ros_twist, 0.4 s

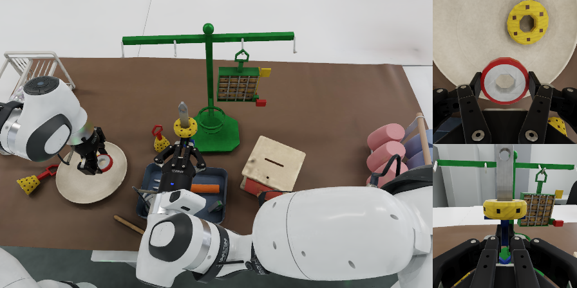R 383 92 234, 99 -10 1, -10 -99 0, 12. L 389 372 73, -1 -2 -100, 100 -3 -1, 62. Camera -14 -2 856, 52 2 -85, 3 -100 0

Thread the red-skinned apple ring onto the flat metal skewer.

right_twist: {linear: {x: 0.000, y: 0.000, z: 0.000}, angular: {x: 0.00, y: 0.00, z: 0.00}}
right_gripper: {position: 0.000}
left_twist: {linear: {x: 0.000, y: 0.000, z: 0.000}, angular: {x: 0.00, y: 0.00, z: 0.00}}
left_gripper: {position: 0.062}
